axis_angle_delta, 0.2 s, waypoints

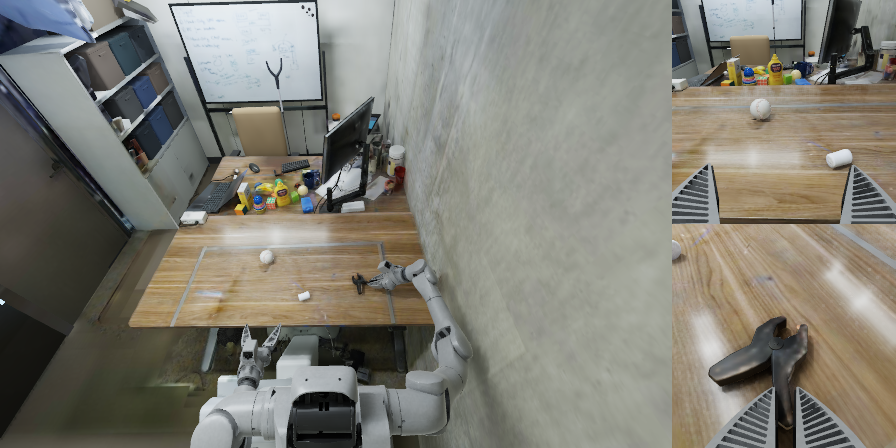R 627 -183 22, 30 57 -77, 89 -46 0, 15. L 338 278 191, 93 4 -38, 3 -100 -4, 119. Camera -113 -42 1262, 68 2 -73, 0 -100 -3

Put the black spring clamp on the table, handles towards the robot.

right position: 0.0 0.0 0.0; rotation: 0.89 -0.31 0.35 0.1; gripper: 0.0
